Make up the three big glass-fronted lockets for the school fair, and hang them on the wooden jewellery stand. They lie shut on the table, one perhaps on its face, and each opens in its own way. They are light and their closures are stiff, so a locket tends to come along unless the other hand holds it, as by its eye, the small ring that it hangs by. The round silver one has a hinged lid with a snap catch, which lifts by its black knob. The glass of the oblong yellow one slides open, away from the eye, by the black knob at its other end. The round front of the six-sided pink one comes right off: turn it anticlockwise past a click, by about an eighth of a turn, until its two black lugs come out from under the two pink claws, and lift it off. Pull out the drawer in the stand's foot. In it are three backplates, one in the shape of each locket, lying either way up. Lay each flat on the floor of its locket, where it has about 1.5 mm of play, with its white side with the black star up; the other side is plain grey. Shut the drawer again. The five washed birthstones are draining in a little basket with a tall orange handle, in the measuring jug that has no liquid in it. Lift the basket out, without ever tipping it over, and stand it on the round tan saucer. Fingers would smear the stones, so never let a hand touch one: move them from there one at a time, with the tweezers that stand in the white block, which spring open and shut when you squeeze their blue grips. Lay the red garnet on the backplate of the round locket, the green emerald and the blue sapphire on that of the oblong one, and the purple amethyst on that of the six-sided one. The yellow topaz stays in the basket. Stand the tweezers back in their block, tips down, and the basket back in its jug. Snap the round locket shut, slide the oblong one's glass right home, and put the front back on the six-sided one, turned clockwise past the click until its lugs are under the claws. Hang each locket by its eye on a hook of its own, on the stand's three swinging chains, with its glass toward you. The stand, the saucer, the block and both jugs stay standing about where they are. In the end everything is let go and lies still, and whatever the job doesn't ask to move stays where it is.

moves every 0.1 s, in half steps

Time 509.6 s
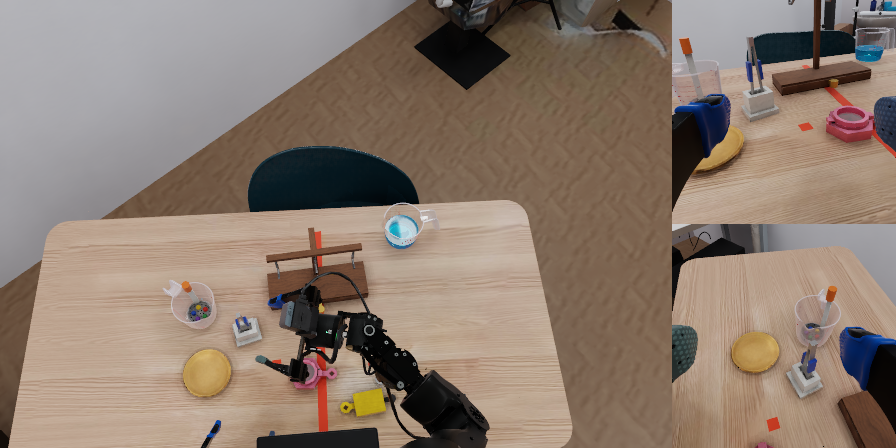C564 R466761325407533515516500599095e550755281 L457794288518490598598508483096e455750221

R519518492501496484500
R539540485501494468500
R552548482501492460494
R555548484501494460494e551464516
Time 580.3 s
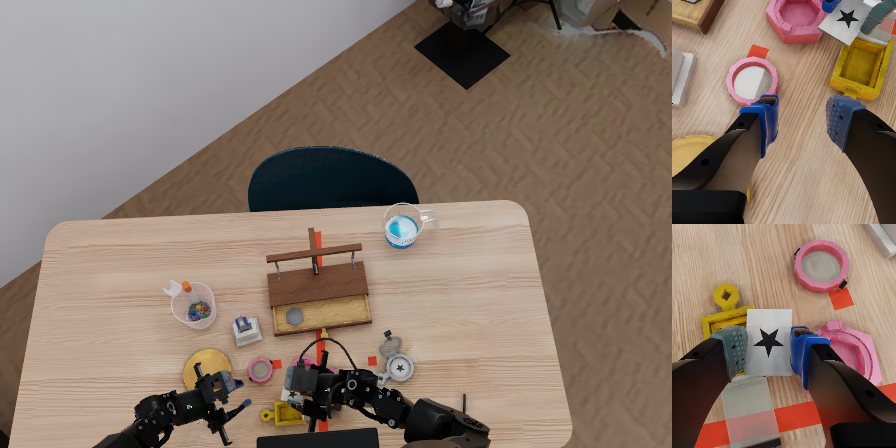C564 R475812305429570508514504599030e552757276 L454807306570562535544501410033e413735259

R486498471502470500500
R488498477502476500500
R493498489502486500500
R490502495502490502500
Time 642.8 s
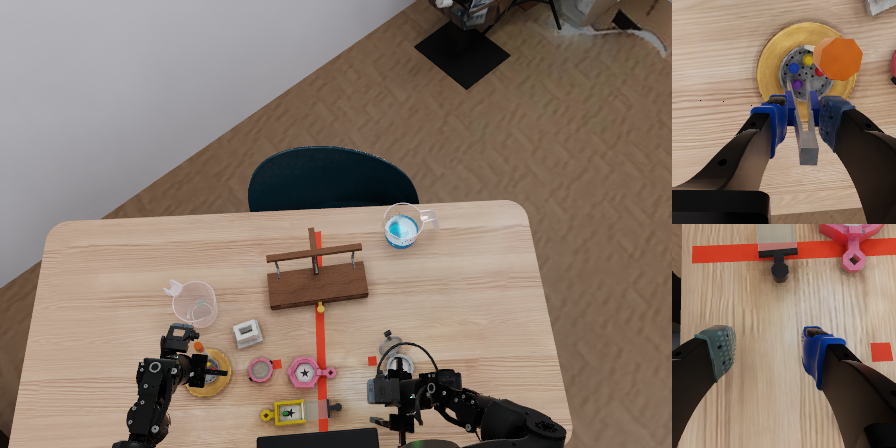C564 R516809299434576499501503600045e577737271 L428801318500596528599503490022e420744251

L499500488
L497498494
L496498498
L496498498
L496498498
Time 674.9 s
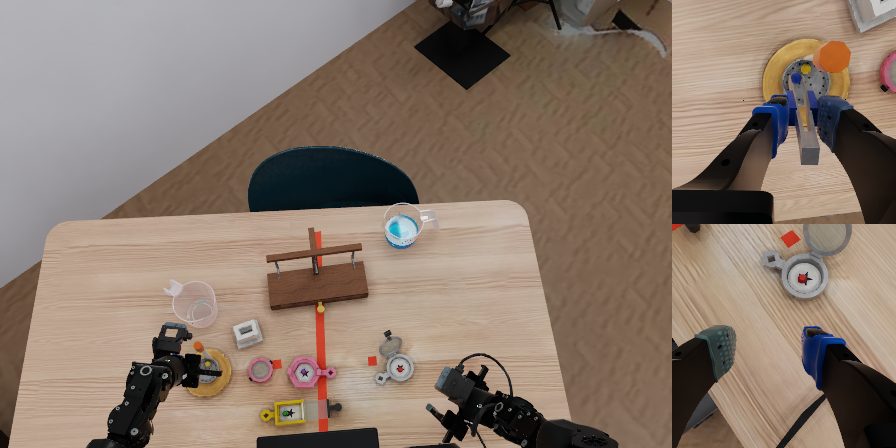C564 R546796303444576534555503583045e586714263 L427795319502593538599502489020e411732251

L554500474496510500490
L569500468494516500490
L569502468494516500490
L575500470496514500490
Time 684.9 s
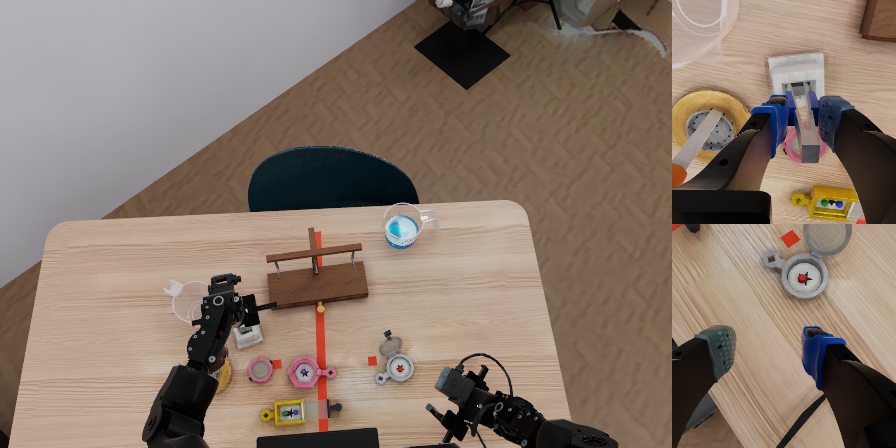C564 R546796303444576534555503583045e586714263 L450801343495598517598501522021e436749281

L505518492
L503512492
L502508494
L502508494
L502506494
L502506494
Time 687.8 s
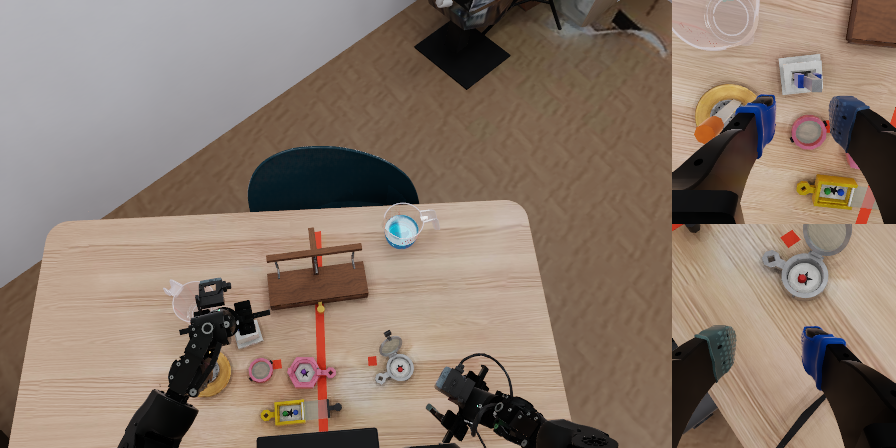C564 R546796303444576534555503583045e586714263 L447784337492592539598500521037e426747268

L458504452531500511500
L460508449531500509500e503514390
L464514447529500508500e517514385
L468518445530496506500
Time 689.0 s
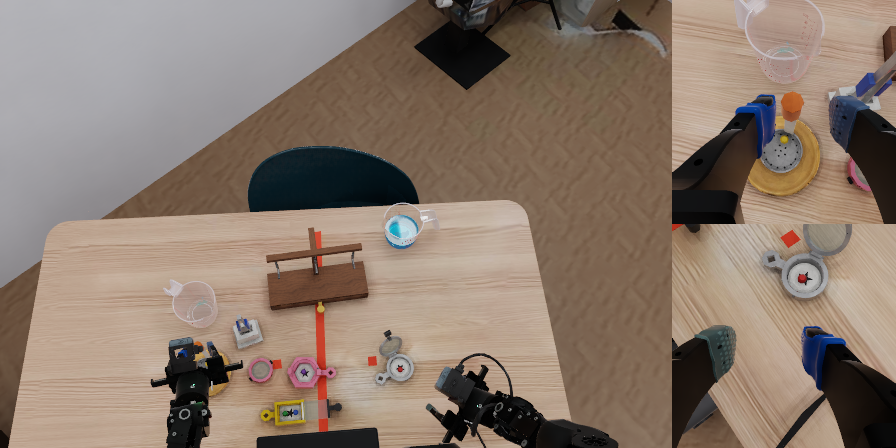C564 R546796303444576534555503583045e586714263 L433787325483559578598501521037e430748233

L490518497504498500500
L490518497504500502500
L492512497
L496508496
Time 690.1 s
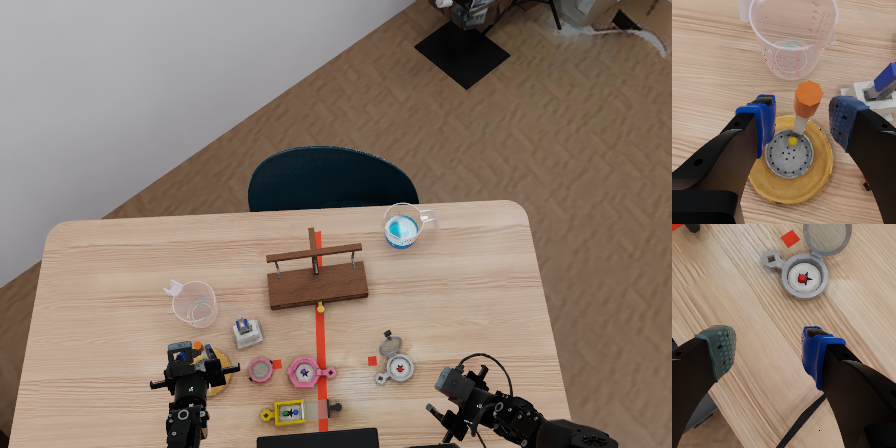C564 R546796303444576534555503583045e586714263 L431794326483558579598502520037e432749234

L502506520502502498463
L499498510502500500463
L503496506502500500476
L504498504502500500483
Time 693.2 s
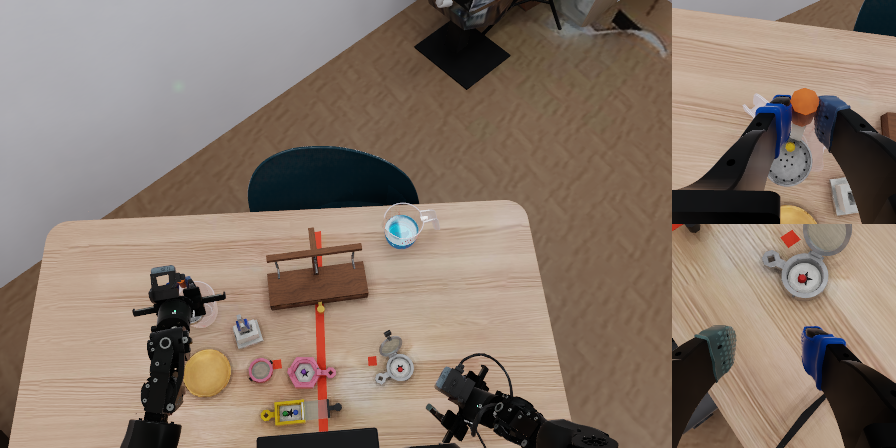C564 R546796303444576534555503583045e586714263 L425773355483560579598502520017e426750261

L498510554
L502524530
L505552510
L506558498
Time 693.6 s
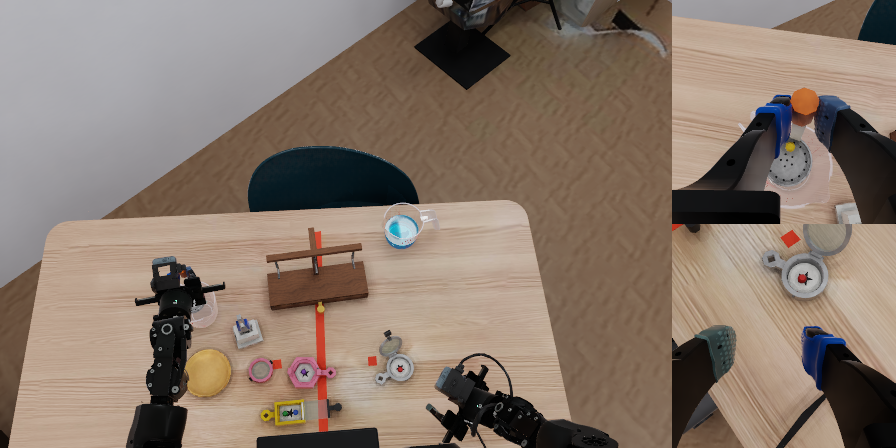C564 R546796303444576534555503583045e586714263 L424779360483558580598502520017e429751266

L508558497
L506550500
L508552499
L510536501
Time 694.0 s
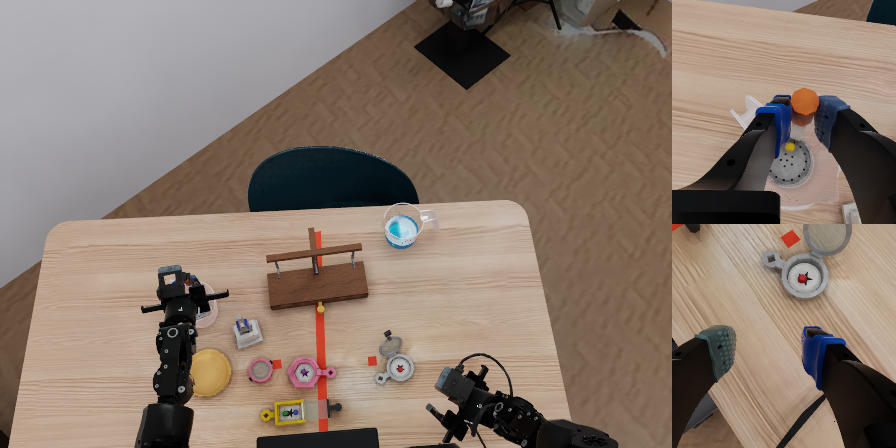C564 R546796303444576534555503583045e586714263 L424787360483558579598502520017e431752267

L508530503
L506526502
L508522505
L509512507
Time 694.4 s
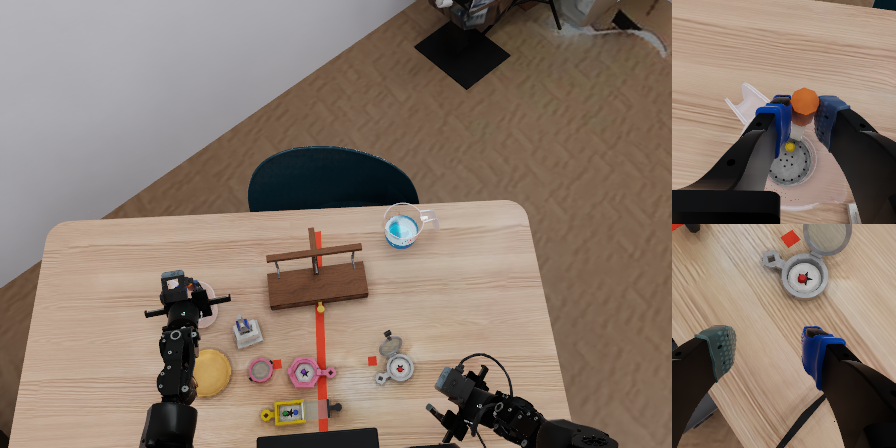C564 R546796303444576534555503583045e586714263 L424792359483559579598502520017e433753267

L507510507
L507512507
L508514505
L508512505
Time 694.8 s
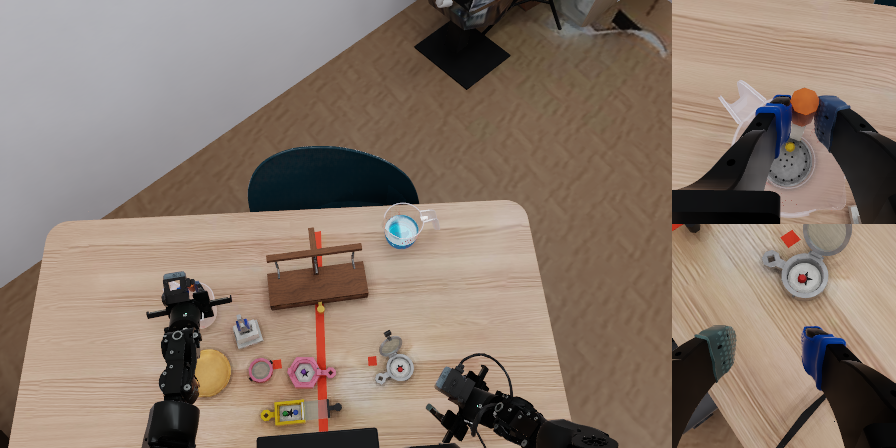C564 R546796303444576534555503583045e586714263 L424795360483559579598502520017e434753268

L506508504500502500519
L506504504500500502519
L508502503500500502516
L510500503
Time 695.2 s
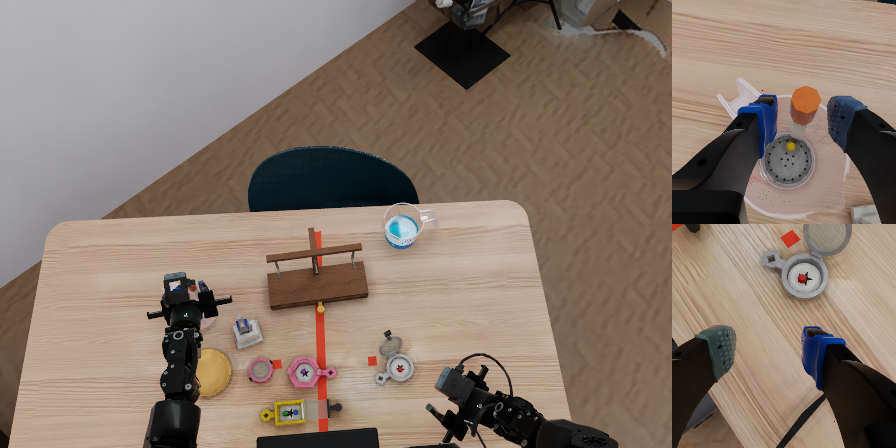C564 R546796303444576534555503583045e586714263 L424796360482559579598502521034e434753268

L508500503
L508502503
L506500502
L504498504
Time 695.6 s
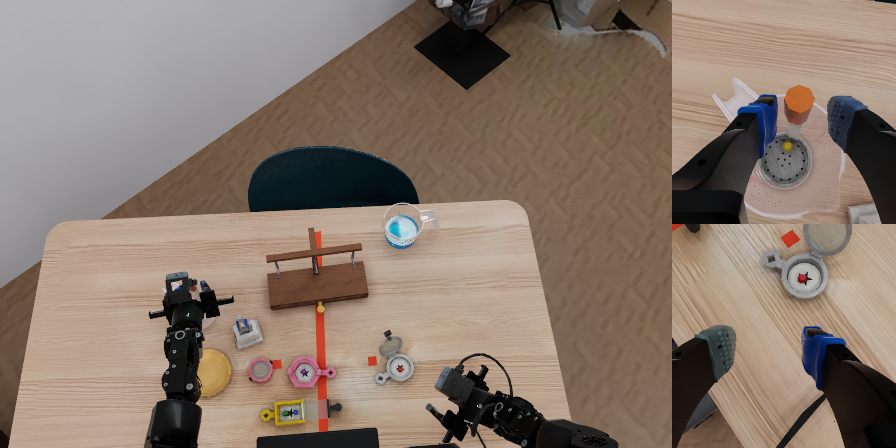C564 R546796303444576534555503583045e586714263 L425796360482559579598502520034e434753268

hold
hold
hold
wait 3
R486498525492508497500 L504478478
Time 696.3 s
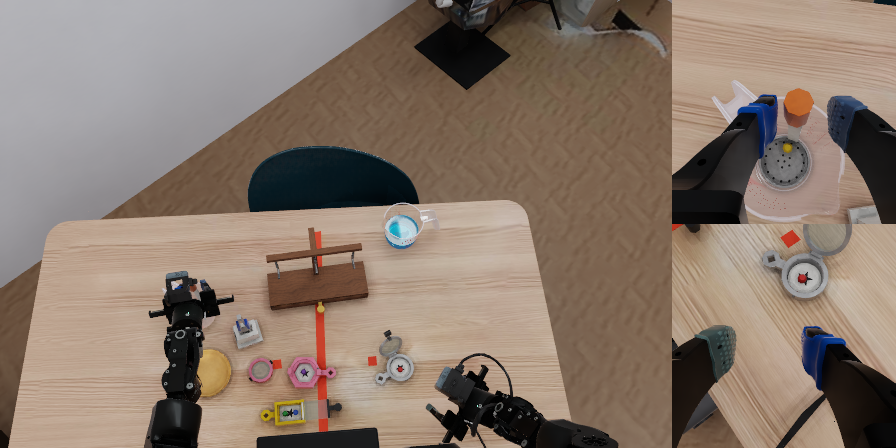C564 R546796303444576534555503583045e586714263 L425796360482559579598503520034e434753269

R470494550484518497500 L505456458
R461486559490516503500 L504458456
R459484555492514503495 L511488445496506500500
R464490553488516501495 L528506434496512500500
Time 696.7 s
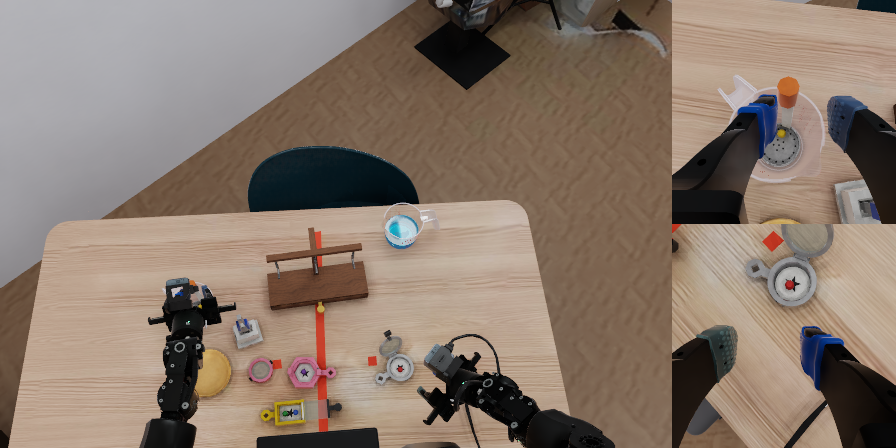C564 R542797311452583529566512574042e585718265 L429788353485557581599502517034e431753259

R459486559490516501495 L536514427496514500500
R459488561490518501493 L536518423496514500500
R461488561490520501494 L536514425496514500500
R461488561490520501500 L536514425496514500500
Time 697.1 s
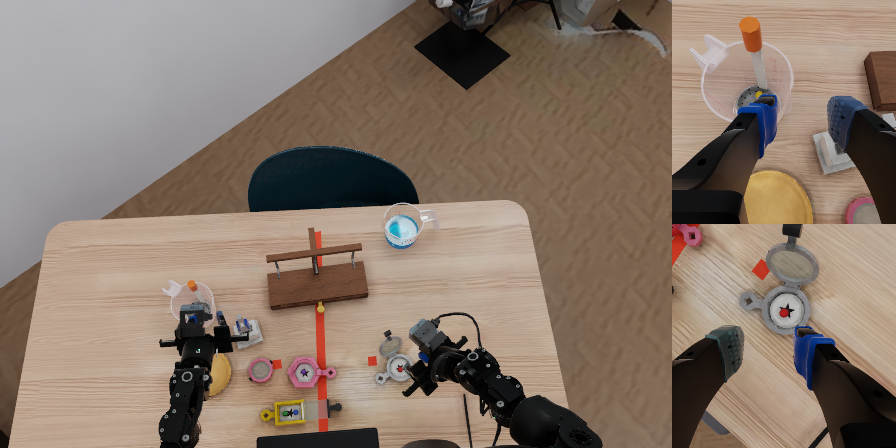C564 R537796319457586526574517565034e583725267 L436789342493558581600502507034e430752249

R463488563490518501500 L542514429496516502500
R461488561490518501500 L546516434496518502500
R459486561490518501500 L551516436496520500500
R468488544494510503500 L534514455494512500500
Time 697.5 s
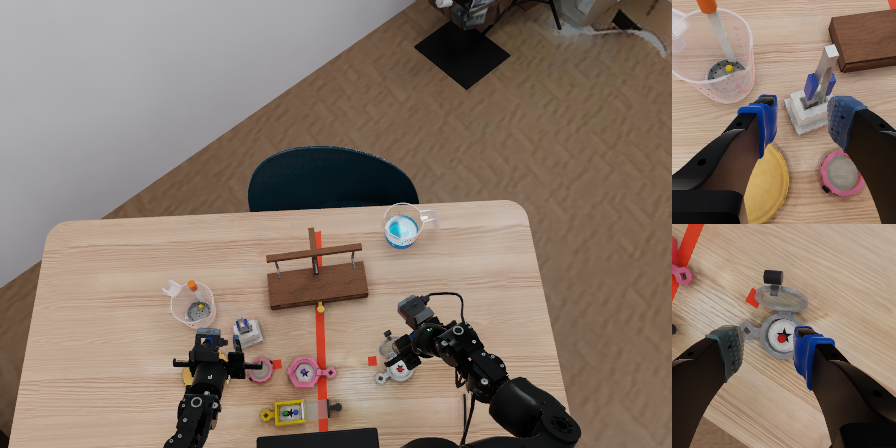C564 R532796328463590522583521552034e579732274 L445791331502558581600502496034e429749240

R471502538496508504495 L541516463496516500500
R473518536492510499495 L557514469498524502500
R469522538492512499500 L567516465496526500500
R474512526496506502500 L568516478498526500500
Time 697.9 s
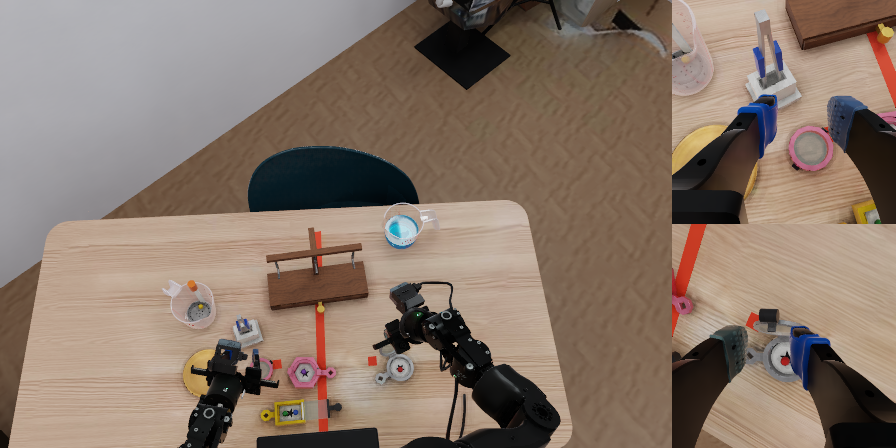C564 R528798335465591520586524545030e573738280 L457794324514560579598503481034e429749238

R483502513 L571518488498528500500
R494498505e492512497 L565516495498526500500
R496498502e494510496 L562514501500524500500
R496500500 L566514501500526500500
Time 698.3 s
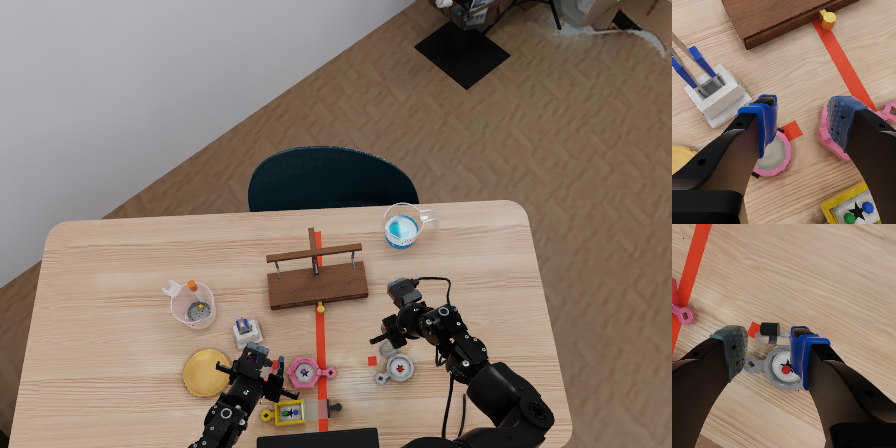C564 R527798337465591521587524544030e572739280 L468797323526560575594503465034e430751240

R494504496 L564512501500524500500
L562512505500524500500
L568516504500528500500
L562514503500524500500
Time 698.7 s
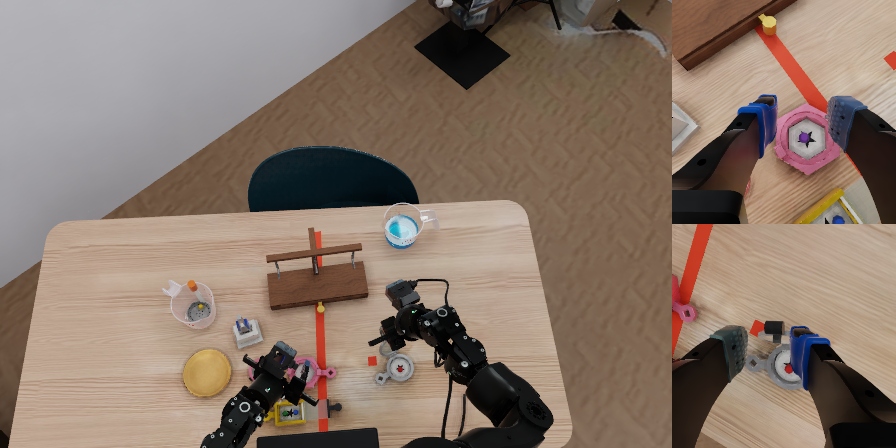C564 R526798336464591520586524544030e571740280 L483801322542561568584502446034e434754246

L564512503500524500500
L570514500500526500500
L564512501500524500500
L564510499500524500500
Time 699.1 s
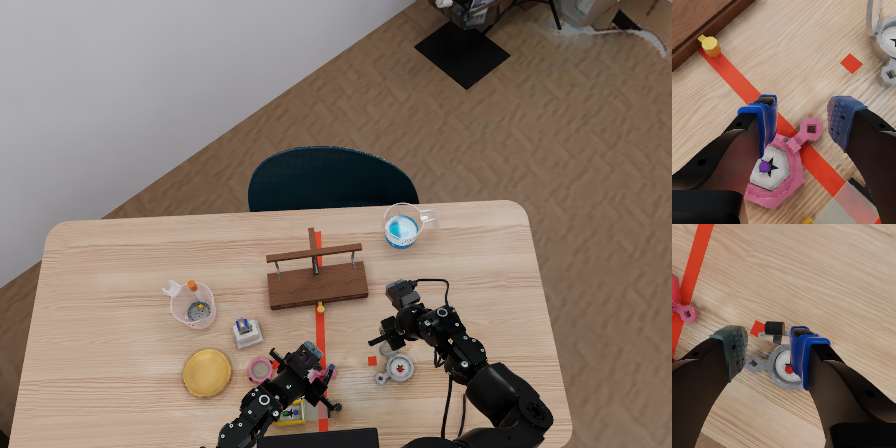C564 R526798336464591520586524544030e571740280 L495804321553561559574502432034e438757252

L569512496500526500500
L567514493500526498500
L565514487500524498500
L561514485500522500500e537510519
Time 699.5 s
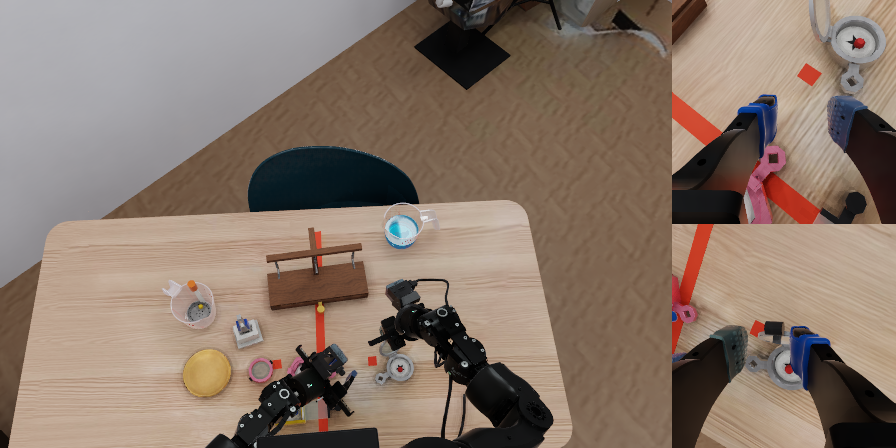C564 R526798336464591520586524544030e571740280 L508808319562562548561502420034e443759258

L560514481500522500500
L543508487500514498500
L533512493500510500500
L526518496500508500500
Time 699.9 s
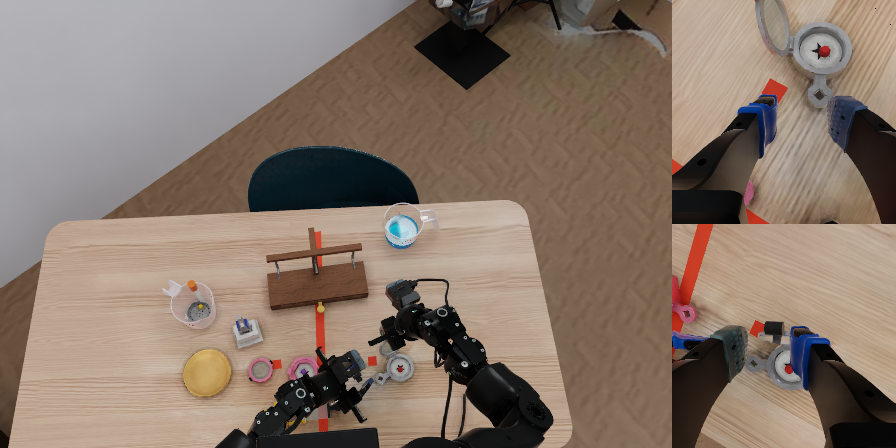C564 R526798336464591520586524544030e571740280 L516810316566562542552501415034e448760260

L524518496500508500500
L518514497
L514510499500504500500
L512510497
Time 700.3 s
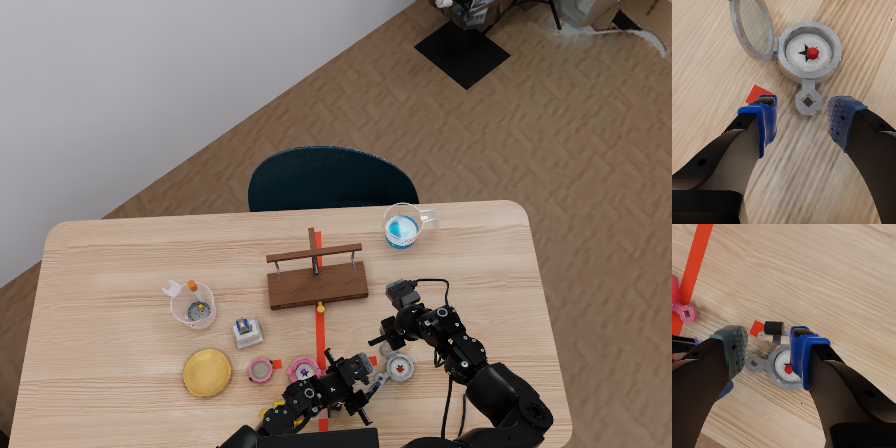C564 R526798336464591520586524544030e571740280 L519813315568562540550501413034e451760262

L512508499500504500500
L514508497
L512508497500504500500
L508506499e499498516
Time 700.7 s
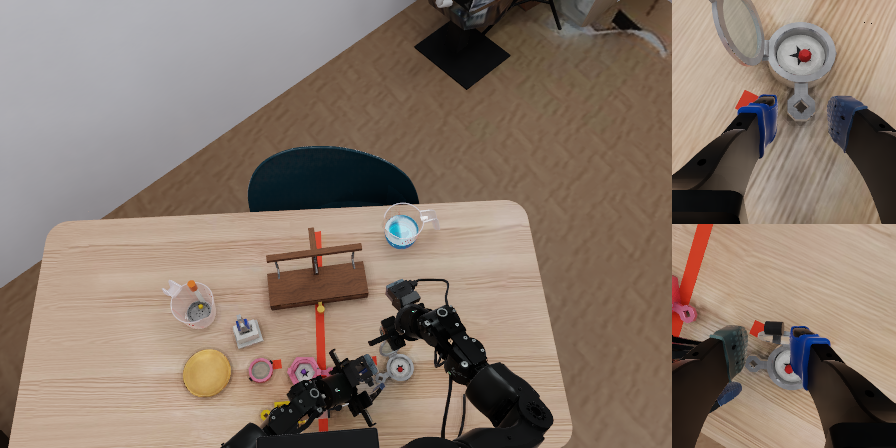C564 R526798336464591520586524544030e571740280 L522815314569562538547501412034e453761264

L504502500e495498514
hold
L494502503
L494502502
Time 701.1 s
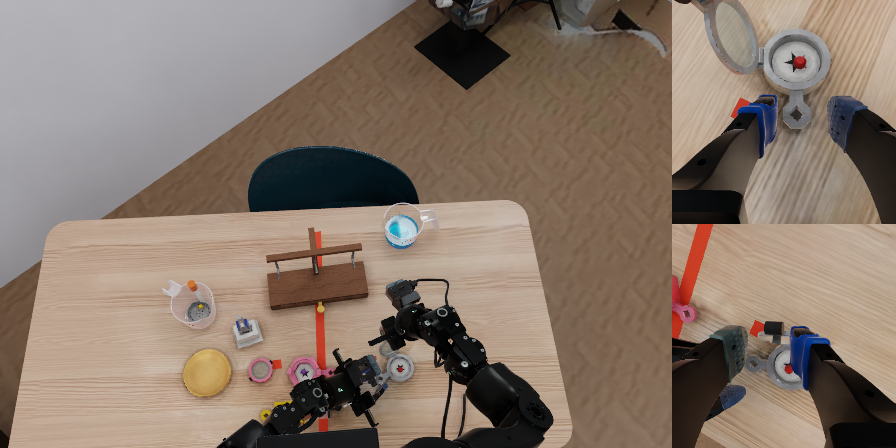C564 R526798336464591520586524544030e571740280 L523815315569562537546501411034e453760265

L494502502
L496502500
hold
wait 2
R496520500 L502518502
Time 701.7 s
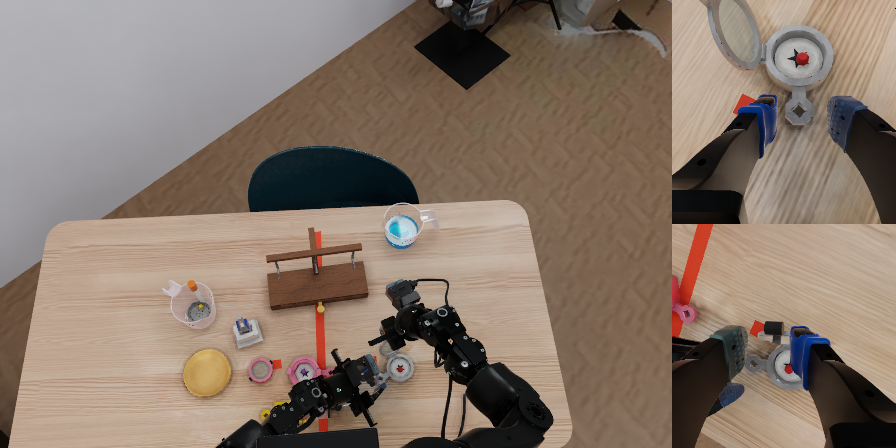C564 R526799337464591520586524544030e571740280 L522816315569562538547501412034e453760266

R492540497 L505534506
R490546495 L509538507
R489542493 L519526508
R492522497500498500471 L518510505500502498465
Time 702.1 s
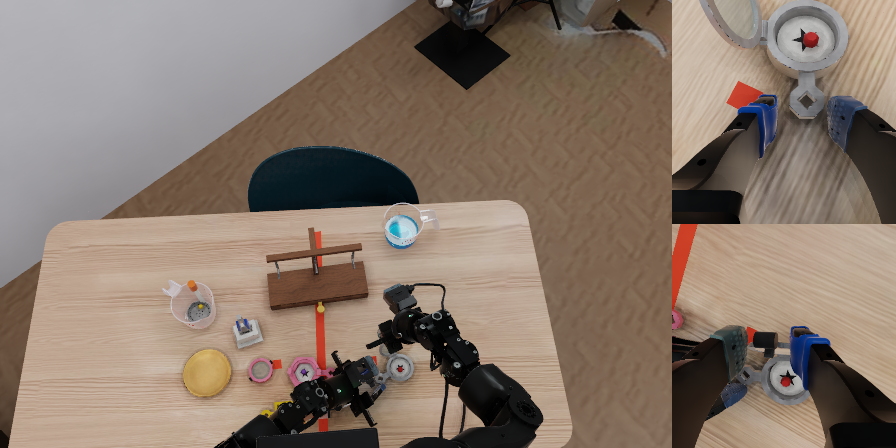C564 R525806337465591520587524544023e569743281 L523822316569562537547501412028e457760268

R494510498500498500471 L510502503500500500465
R498502500500500500484 L508496505502500498478
R498502498500500502486 L508494503502500498478
R496502498500500502486 L508496503502500498478
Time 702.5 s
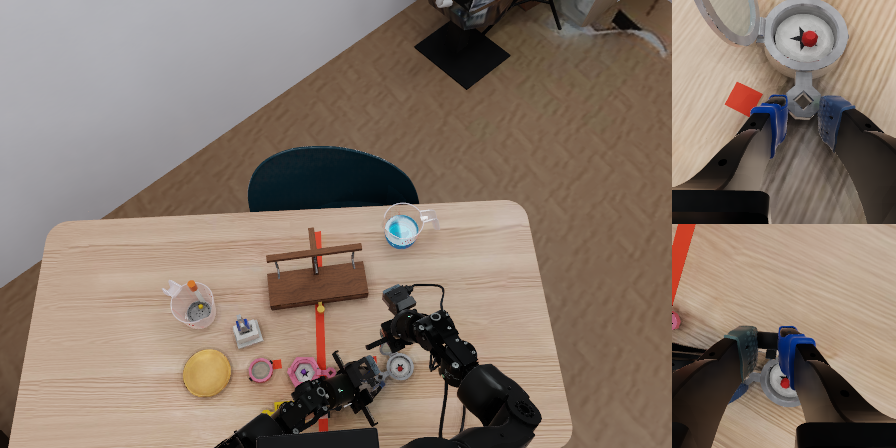C564 R525806337465591521586523545015e569743281 L523823316569562537548500412022e458760269

R498502498500500502486 L506496500
R510492477 L508496501
R522484456 L506496500
R529490438 L506496500
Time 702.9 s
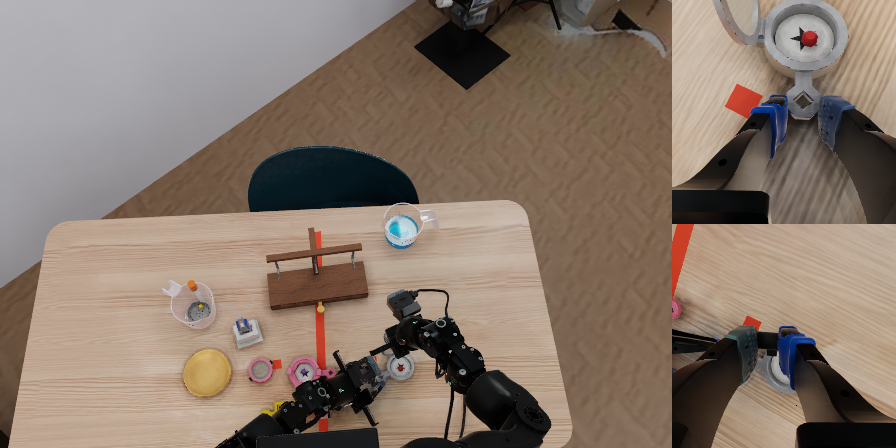C564 R528805333464591522587523545015e572741278 L523823316568562538547501412022e458760269

R533500435
R534514433
R532524432 Le493496511
R533540437494500498490 Le493496513
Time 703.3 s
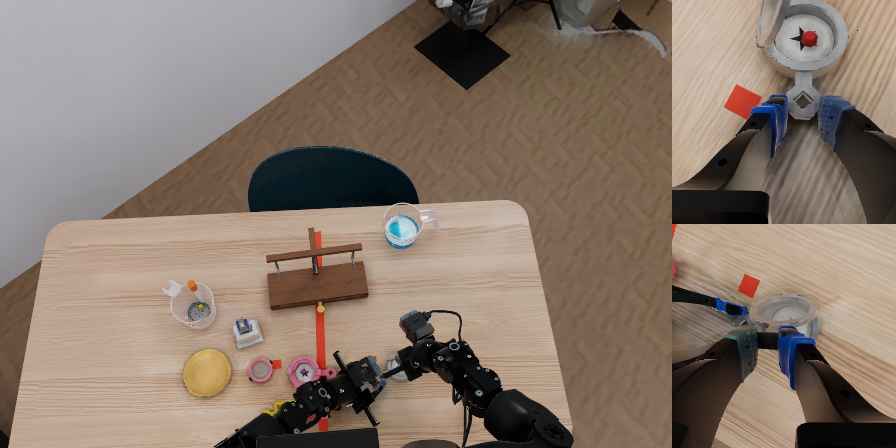C564 R533806323464590523586523544015e577737271 L523823316568562538548501413022e458760269

R531550440494500496490
R517536461
R508532475
R505532482
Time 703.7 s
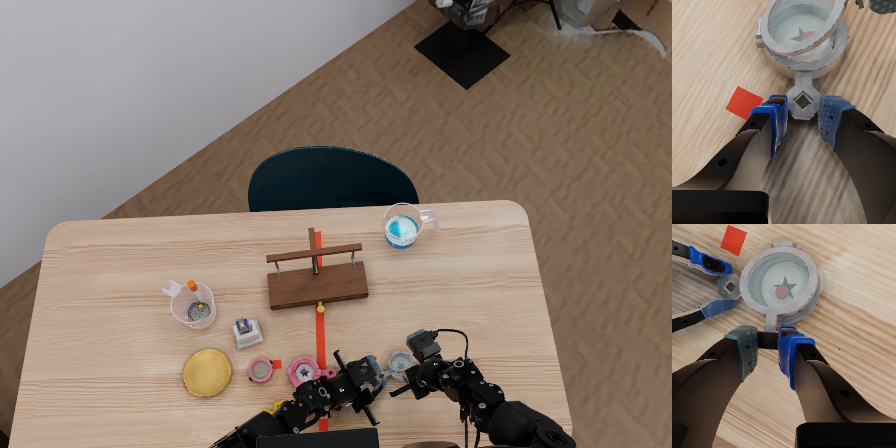C564 R537814315465591521587523544015e578737268 L523823316569562538548501412022e458759270

R502536480498498502490
R497522488
R495516494
R496516496 L496502502
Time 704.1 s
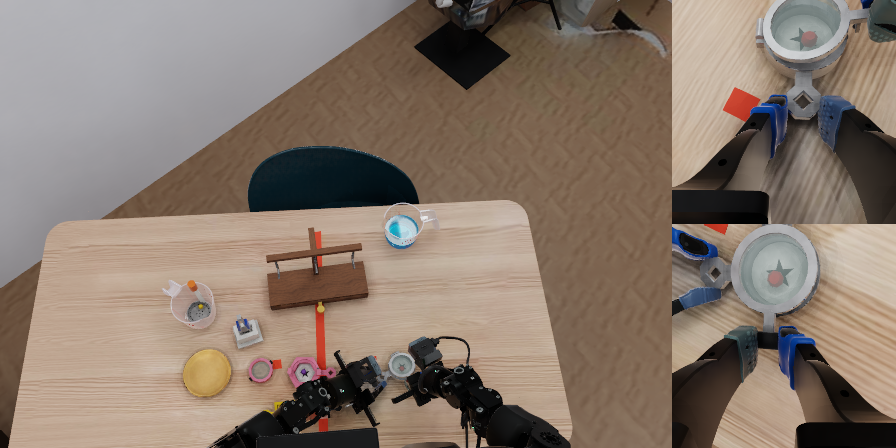C564 R538818314465592520587523543015e577738268 L524822316569562538547501412022e458759270

R494518496
R494514496
R494510498 Le495496510
R494510500 Le495496510
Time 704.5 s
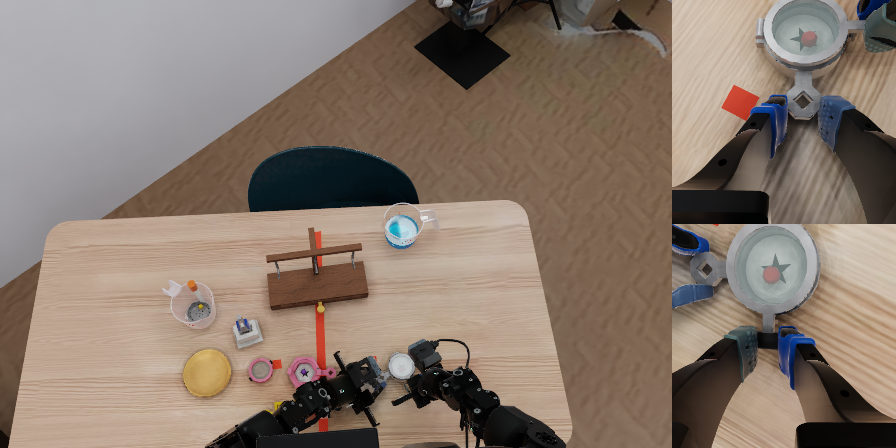C564 R538821313465592520587523544015e576740268 L524823316569562538548501412022e457759271

R494510502
R494510500
R494508502
R494506502
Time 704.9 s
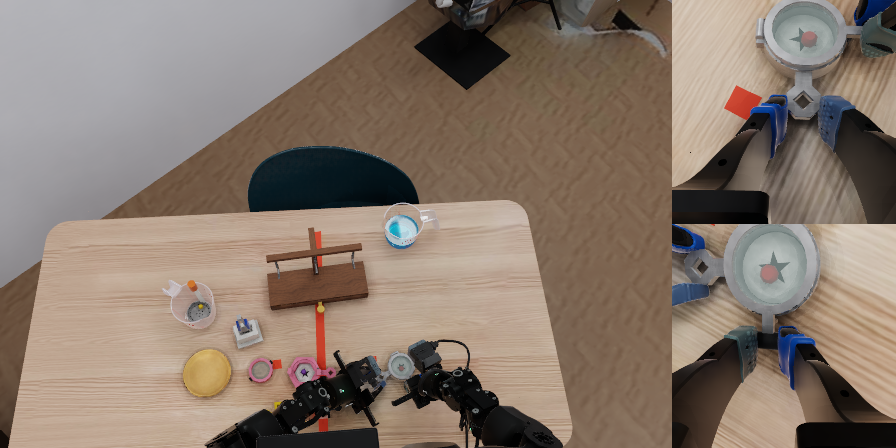C564 R538823313464591521586524544015e575741268 L523823316569562538547502412022e457759271

R494506500
R494506498
R494506498
R494506498
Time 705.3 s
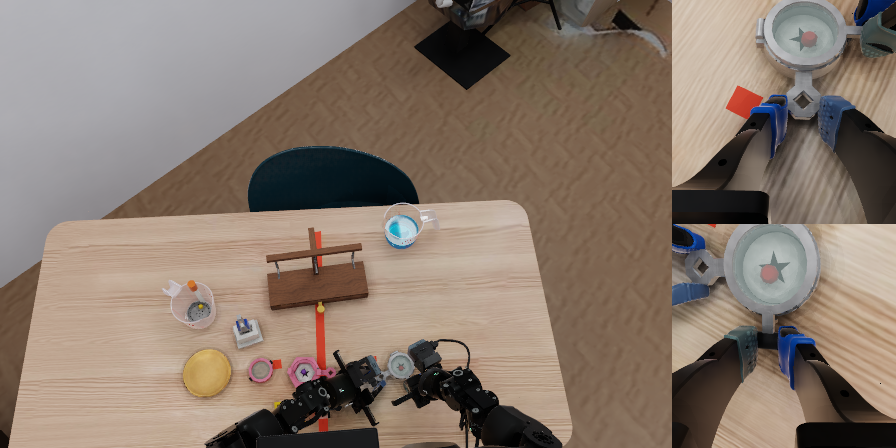C564 R538823313464591521586524544015e575741268 L523823316568562538547502412022e457759272

R494506498
R494506498
R494506498
R494504500
R494506498
R494506498
R494506498
R494506498
R494506498500500500514 L500500500498502500514
R494506498500500500514 L500500500498502500512
R494504498500498500512 L500500502500500502510
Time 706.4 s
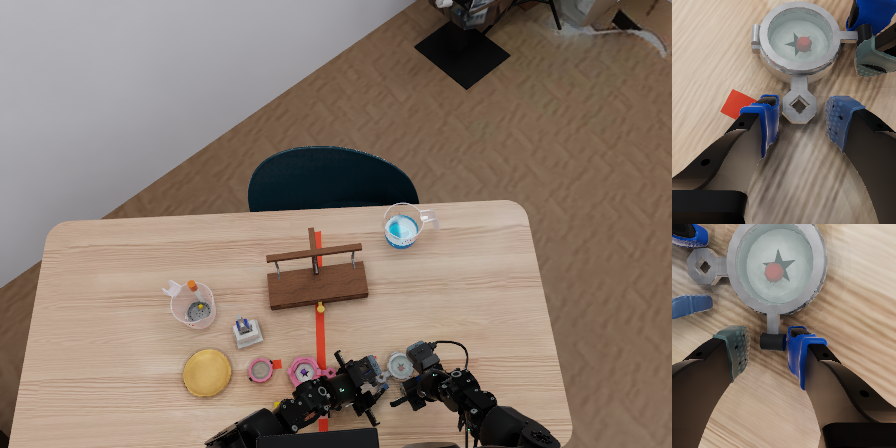C564 R537823313463591520586525544027e574742268 L524822316570561537547499412032e457759272

L496504504
R504498504
R504498504
R502500502
